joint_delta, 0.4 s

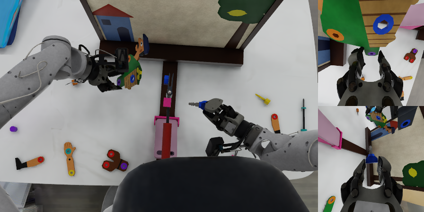R joints 11 -47 -76 -109 -71 57 -13, 343 -118 174, 55 79 -25, 51 -8 86, 34. L joints 13 -45 8 -74 34 -49 -20, 434 171 134, -3 -55 -84, -99 -10 10, 38. Camera 193 31 1072, 17 0 -99, 1 -100 0

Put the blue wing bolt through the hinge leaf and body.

R443565603510259503650466 L530446457589584444675462
